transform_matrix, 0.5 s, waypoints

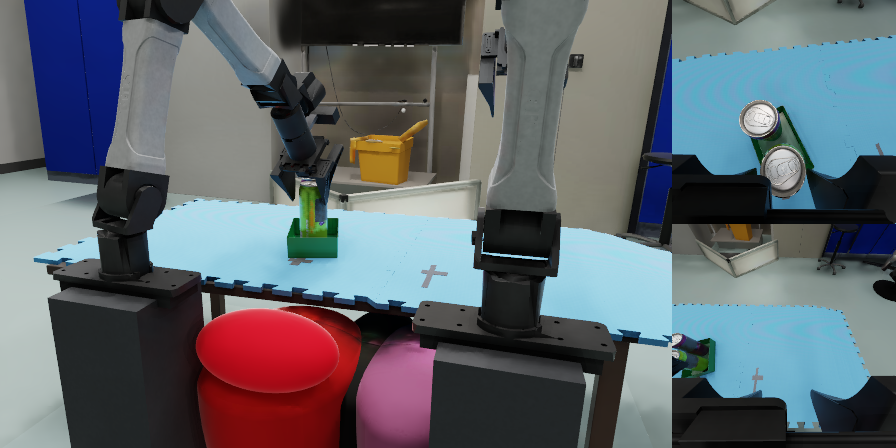R 336 -247 314, 73 1 -69, 2 -100 1, 73. L 413 143 130, 60 -8 -80, -15 -99 -1, 74. Camera -533 -229 346, 92 30 -26, 31 -95 0
right matrix: 0.686 0.021 0.727 0.336 0.022 -1.000 0.007 -0.247 0.727 0.011 -0.686 0.314; gripper: 0.073
left matrix: 0.788 -0.146 0.599 0.413 -0.120 -0.989 -0.082 0.143 0.604 -0.007 -0.797 0.130; gripper: 0.074

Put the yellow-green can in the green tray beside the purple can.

right matrix: 0.687 0.021 0.726 0.336 0.022 -1.000 0.008 -0.247 0.726 0.011 -0.687 0.314
left matrix: 0.777 -0.144 0.613 0.379 -0.118 -0.989 -0.084 0.148 0.619 -0.007 -0.786 0.210
